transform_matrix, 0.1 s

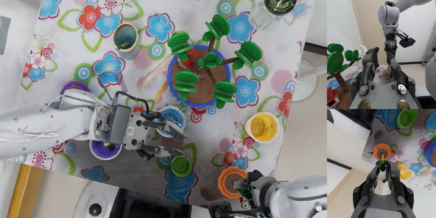R 195 -158 142, -9 16 -98, 86 52 0, 17. L 259 15 240, -2 -94 33, -100 1 -5, 20. Camera 281 65 849, 6 0 -100, 24 -97 2
right matrix: -0.508 0.856 -0.094 0.195 0.842 0.516 0.159 -0.158 0.185 0.002 -0.983 0.142; gripper: 0.017
left matrix: -0.043 -0.999 -0.023 0.259 0.332 0.008 -0.943 0.015 0.942 -0.048 0.331 0.240; gripper: 0.020

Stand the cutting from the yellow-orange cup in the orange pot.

right matrix: -0.504 0.858 -0.099 0.194 0.843 0.514 0.158 -0.158 0.186 -0.004 -0.983 0.140; gripper: 0.012
left matrix: -0.043 -0.999 -0.023 0.260 0.333 0.008 -0.943 0.015 0.942 -0.049 0.332 0.240; gripper: 0.021
